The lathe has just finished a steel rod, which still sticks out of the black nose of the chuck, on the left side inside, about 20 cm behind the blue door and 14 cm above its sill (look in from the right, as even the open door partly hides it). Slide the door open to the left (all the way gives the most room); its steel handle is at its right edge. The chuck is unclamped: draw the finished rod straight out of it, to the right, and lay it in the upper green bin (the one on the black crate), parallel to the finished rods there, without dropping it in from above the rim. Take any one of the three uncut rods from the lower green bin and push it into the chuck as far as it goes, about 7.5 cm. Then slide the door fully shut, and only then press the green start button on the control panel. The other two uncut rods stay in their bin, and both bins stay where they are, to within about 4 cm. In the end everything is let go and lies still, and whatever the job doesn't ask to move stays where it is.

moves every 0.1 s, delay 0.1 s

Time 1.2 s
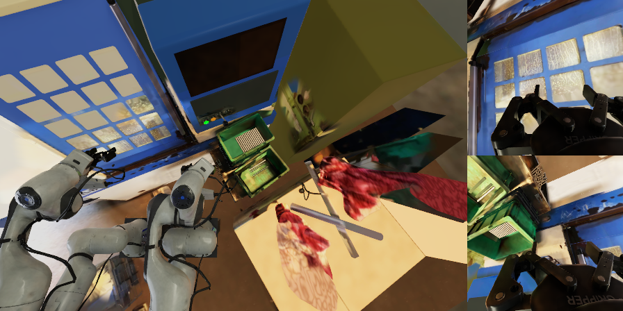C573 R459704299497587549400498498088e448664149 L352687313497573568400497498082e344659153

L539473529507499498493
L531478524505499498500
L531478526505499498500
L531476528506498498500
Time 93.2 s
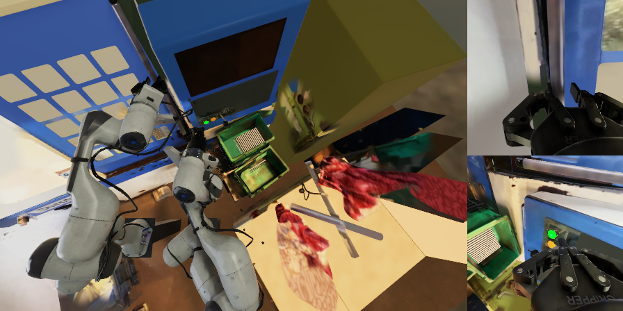C573 R463674334501551586470418549000e500670171 L418646376491534593400500490040e382646210

R503496500 L504499498
R502498500 L504499498
L504499498
L504499498
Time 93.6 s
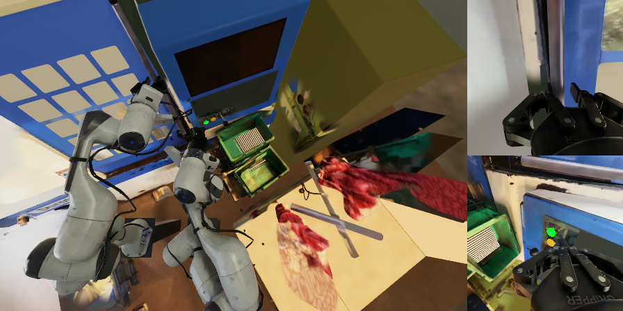C573 R464674334502550587470418548000e500670171 L418646376492535593400500491040e381645210

L504499498
L504499498
L504499498
L504499498
L504499499
L503500499
hold
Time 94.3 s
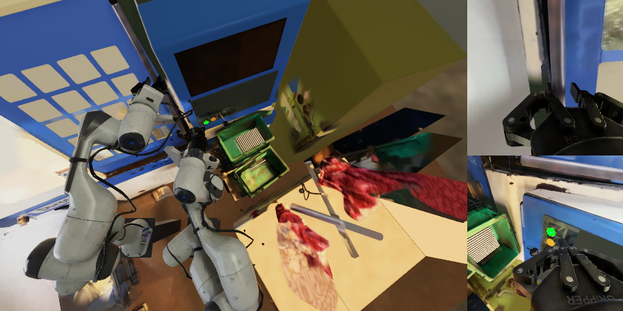C573 R464673334502550587471417548000e500670171 L418646375492535593400500491040e381645210

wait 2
R502503503 L500498498
R504508507 L500497495
R508518514 L499495490500500500506
R511528521 L499494485500500500506
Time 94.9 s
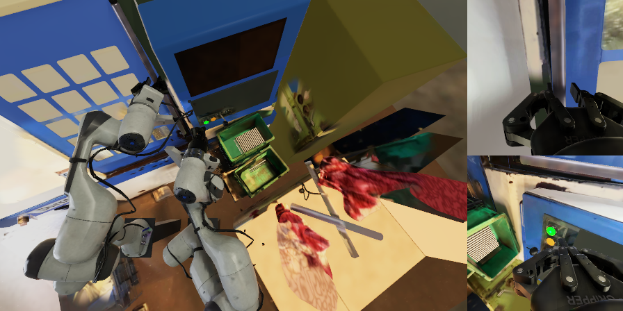C573 R466674334503549587471417547000e500669171 L419645374492534594400500492040e380645209

R510533526 L498493479500499500512
R508534529 L498493475500499500507
R501525527 L492489471500499501514
R497515525 L486486468500498501508
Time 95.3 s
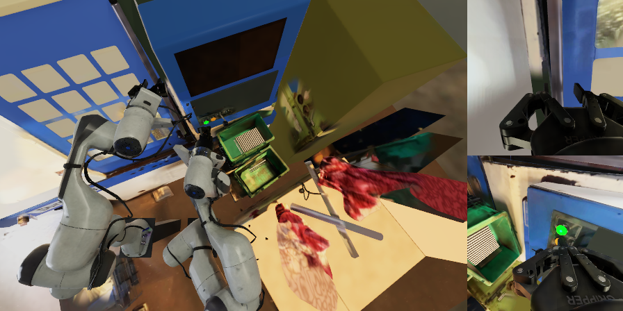C573 R469683339501549587471416547000e501668174 L419643369494535593400500493053e378644204

R496505522 L479484469501498500508
R497500520 L477484472501497500500
R498498519 L477486475502497500500
R498499517 L480488478502497500500
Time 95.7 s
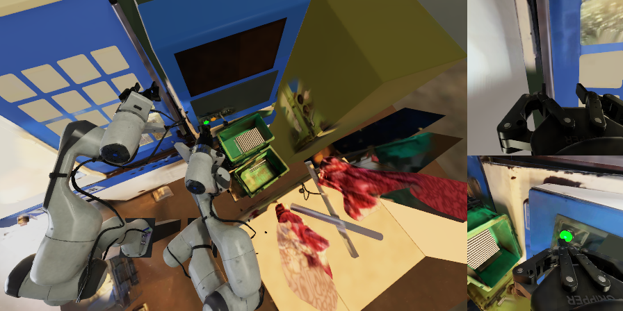C573 R468685342501549587471417547000e500665177 L413639363494536593400499494060e374643199

R499499515 L483490480502497499500
R499500514 L486491481502497499500
R499500514 L488491483502497499500
R499500513 L488491484502497499500
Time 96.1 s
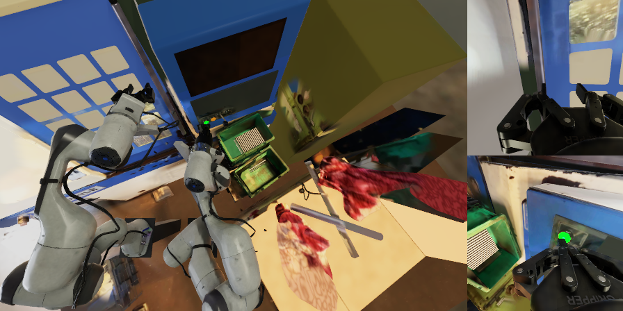C573 R468685343501549587471417547000e500664178 L410637360493536593400499493060e372642196

R499500513 L489491485502497499500
R499500513 L489491485
R499500513 L490492485
R500500513 L492493486
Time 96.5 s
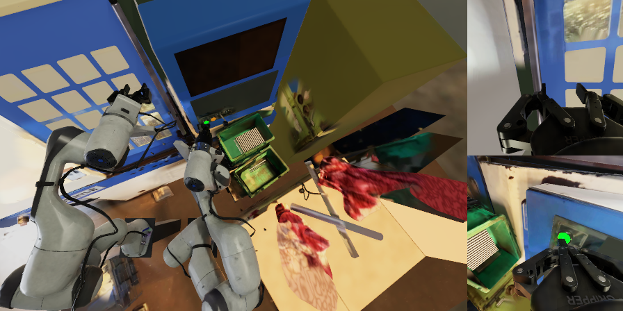C573 R467685344501549587471417547000e500664179 L407636359493536593400499493060e372643194

R500500512 L494494487
R500499512 L496495488
R500499512 L497495489
R500499512 L497495490
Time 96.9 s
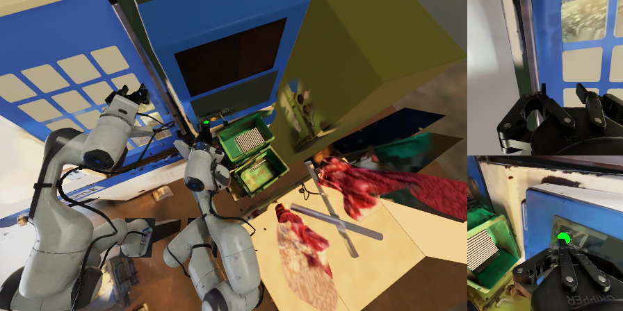C573 R467685344501549587471417547000e500663179 L406636358493536593400499493060e372643193

R500500511 L498494491
R499500511 L498495492
R499500511 L498495493
R499500511 L498495493
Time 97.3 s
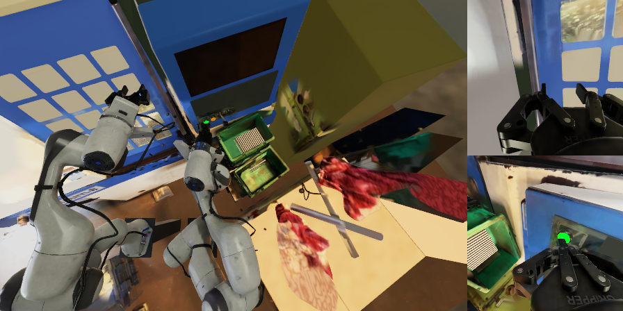C573 R467684344501549587471417547000e500663179 L406636357492535593400499492060e372643192

R500500511 L498495493
R500500511 L498495493
R500500510 L497495494
R500500509 L497496496
R500500508 L497498498
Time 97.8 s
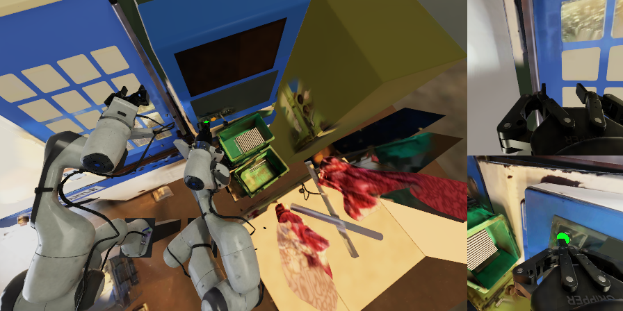C573 R467684345502549587471417548000e500663180 L407635356492535593400500492060e373644191

R500500508 L497499500
R499500507 L498500502
R499500507 L498500502
R499500506 L498499502
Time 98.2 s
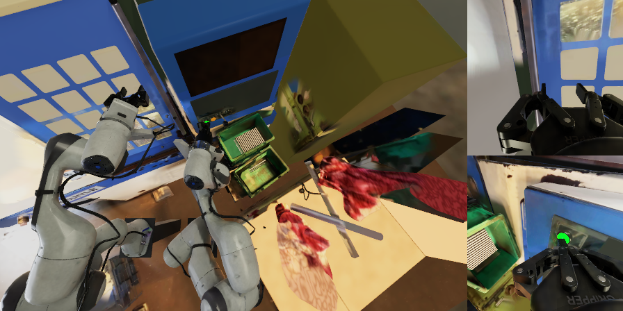C573 R467685345502549587471417548000e499662180 L406635355492535593400500491060e374644190

R499500506 L499499502
R500500506 L499499502
R500500506 L499499502
R499500506 L499499502
R500500506 L499499502
R500500506 L499499502
R499500506
R499500506
R500500506 L502499501
R500500506 L502499501
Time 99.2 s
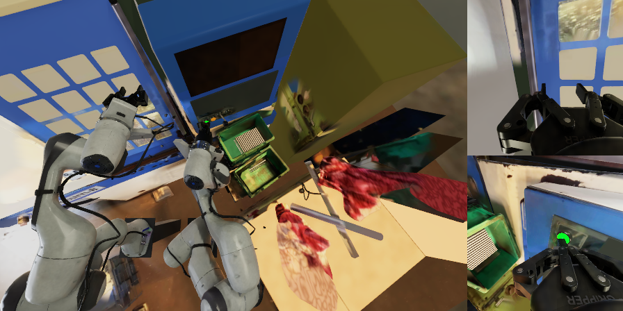C573 R467685345502549587471417548000e499662180 L405635355491535593400500491060e374644190

R499500506 L502499501
R499500506 L502498501
R499500506 L501498501
R499500506 L501498501
R500500506 L501498500
R500500506 L501498500
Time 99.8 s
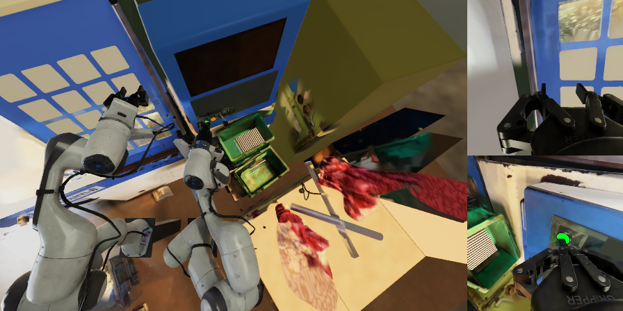C573 R467685346502549587471417548000e499662180 L406635355491535593400500490060e374645190

R500500505 L501498500
R500500505 L501498500
R501500501 L501498501
R502500496 L501498501
R503500493 L501498501
R505500489 L501498501
R507499483 L501498501
R509499478 L501498501
R509496471499499500515
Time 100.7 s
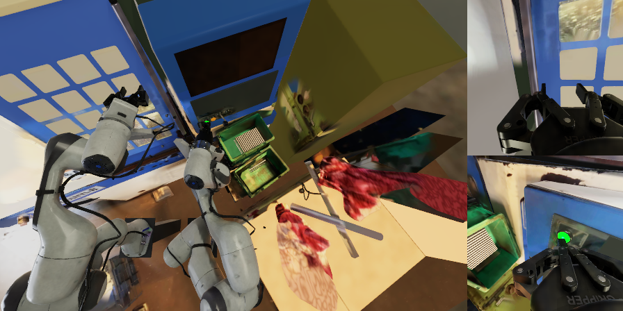C573 R469684345503549587471417548000e499662179 L406635355491534594400500491060e374645190

R508495465499498500515
R505497465499498500514
R503497465499498500526
R501499467498498501525
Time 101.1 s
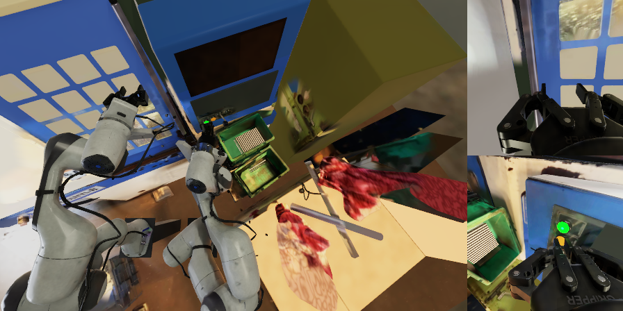C573 R472682342504549587471417548015e499665176 L406634355491534594400500491060e374645190

R500500470498497500525
R500500472498497500514
R499501474498497500500
R499501474498497500510
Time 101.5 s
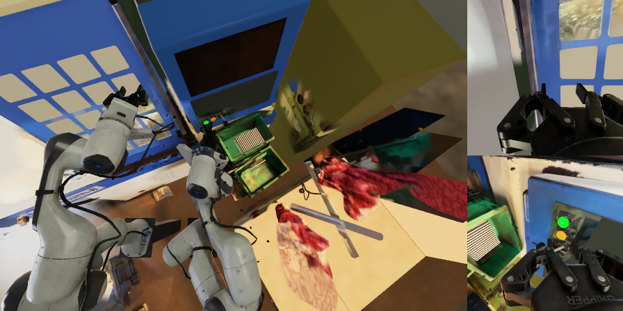C573 R474680338504548587472417547040e500669172 L406634355491534594400500491060e374645190

R499500473498497500510
R498501476498498500510
R497503478498498500500
R495505480498497500500
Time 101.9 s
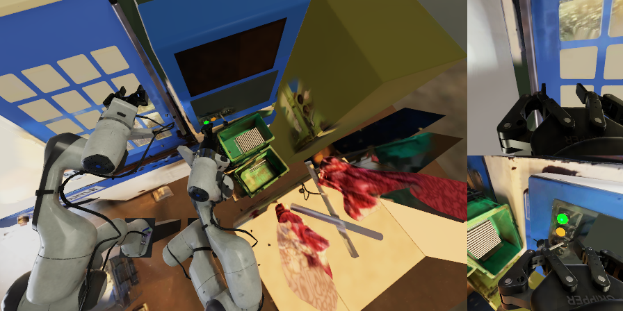C573 R475678336504548587472417547050e500671170 L406634355491534594400500491060e374645190

R495507482498497500500
R495507483498497500500
R495506483498497500500
R496506483498497500500
R496506483498497500500
R496506483498497500500
R496506483498497500500
R496506483498497500500
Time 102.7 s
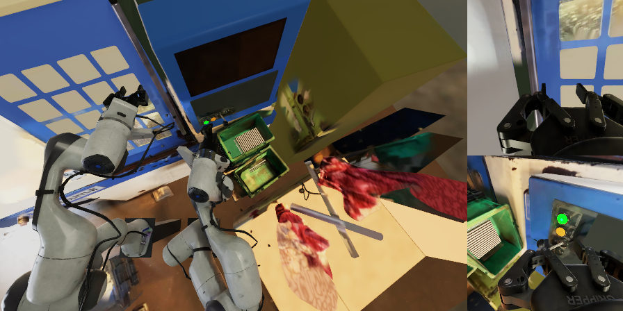C573 R474678335504549587472417548050e500672169 L406634355491534594400500491060e374645190

R497504484
R498501487
R499499492
R499499497
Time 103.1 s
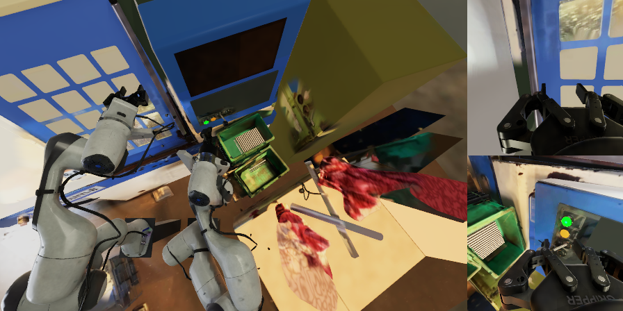C573 R474680331502550587471417548050e501675166 L406634356491534593400500491060e374645190

hold
R499500504
R500500505
R500499505
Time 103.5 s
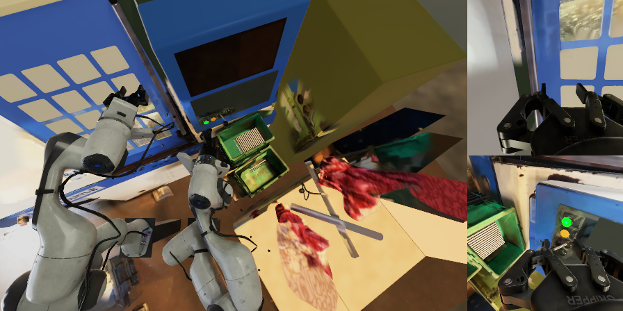C573 R473680330501550587471417548050e501677165 L406634356491534594400500491060e374644190

R500499505
R500499505
R501499505
R501500505
R501500505
R501500505
R501500505
R501500505
R501500505
R501500505
R501500505
R501500505
R501499505
R501498504
R501497504
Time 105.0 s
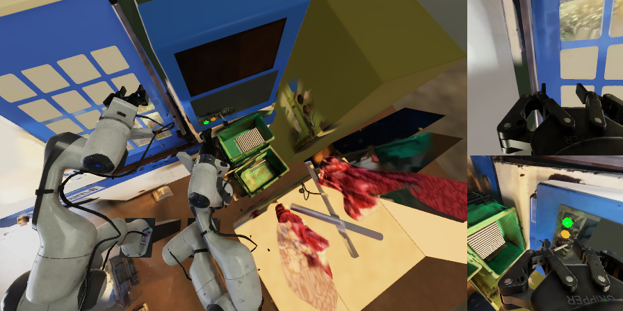C573 R473680330501550587470418548050e501676165 L406634356491534594400500491060e374644190

done
